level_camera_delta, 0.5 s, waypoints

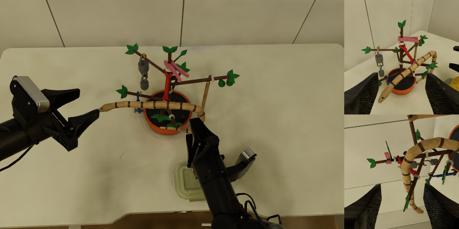R 66 622 318, -29 9 95, -9 99 -12, 54. L -159 536 330, 70 31 65, 68 -1 -73, 60. Camera 855, 2 86 50, 100 -3 0

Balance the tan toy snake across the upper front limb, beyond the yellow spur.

done
